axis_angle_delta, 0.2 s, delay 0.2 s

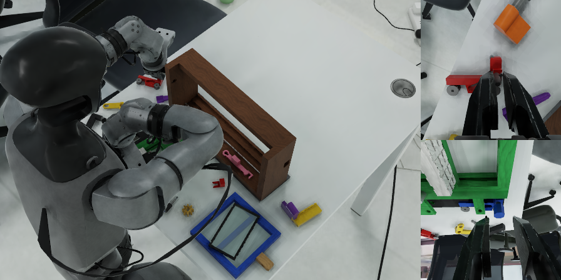R 135 111 66, 7 40 -92, -98 18 0, 24. L 369 217 25, 22 13 -97, 44 -90 -2, 9. Camera -168 -475 1054, 40 38 -84, 69 -72 0

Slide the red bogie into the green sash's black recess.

right position: -0.1 0.6 1.0; rotation: 0.43 0.63 -0.65 8.9; gripper: 2.4
left position: -1.6 1.8 4.8; rotation: -0.13 -0.08 -0.99 8.5; gripper: 0.0
